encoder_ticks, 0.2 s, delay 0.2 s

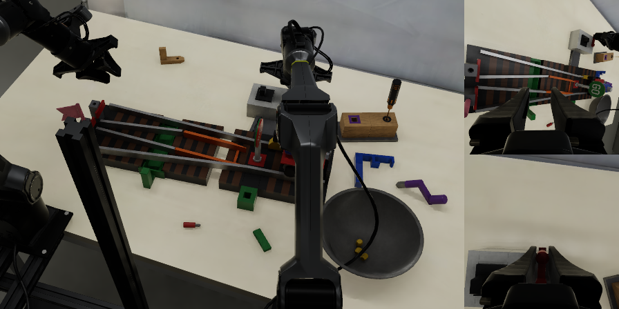R joints 18 145 -127 -4 53 14, 558 -81 70, 41 8 -91, 18 -98 0, 15. L joints 13 76 -54 -37 60 9, 292 247 207, 40 -43 -81, 28 -78 56, 28. Camera -360 -317 960, 57 25 -78, 40 -92 0
2254,3693,598,2001,2648,2209,15,2192,2918,1439,1625,2731,2145,28

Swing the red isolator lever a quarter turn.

2256,3694,594,1994,2651,2215,28,2192,2918,1439,1625,2731,2145,28
